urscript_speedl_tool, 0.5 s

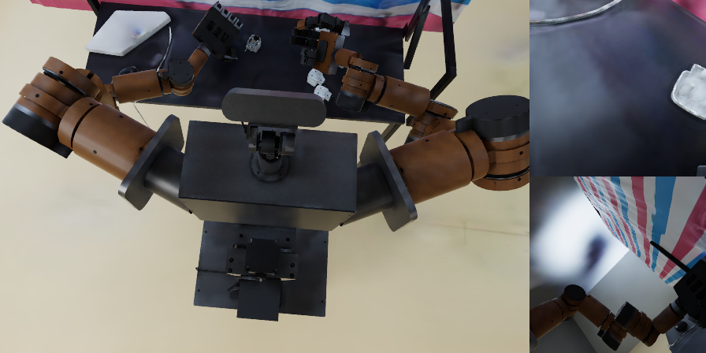R 105 1079 803, -89 -39 21, 39 -92 -6, 18, tips -96 -82 141, -83 -96 141, -59 -113 139, -37 -90 43, -19 -109 36. L -144 1262 899, -20 93 32, -3 -33 94, 12, tips -95 82 140, -82 95 138, -55 106 136, -36 90 44, -19 109 34. Camera 1281, 1 96 27, 100 -1 0

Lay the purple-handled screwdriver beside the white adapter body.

speedl(in_tool([0.000, 0.000, 0.000, 0.00, 0.00, 0.00]), a=5) # right
rq_move(227) # right
set_thumb([0.000, 0.000, 0.000]) # right
set_index([0.000, 0.000, 0.000]) # right
set_middle([0.000, 0.000, 0.000]) # right
set_ring([0.000, 0.000, 0.000]) # right
set_little([0.000, 0.000, 0.000]) # right
speedl(in_tool([0.000, 0.000, 0.000, 0.01, 0.00, 0.00]), a=5) # left
rq_move(218) # left
set_thumb([0.001, -0.003, 0.003]) # left
set_index([-0.007, 0.013, 0.011]) # left
set_middle([-0.014, 0.023, 0.012]) # left
set_ring([0.000, 0.000, 0.000]) # left
set_little([0.000, 0.000, 0.000]) # left
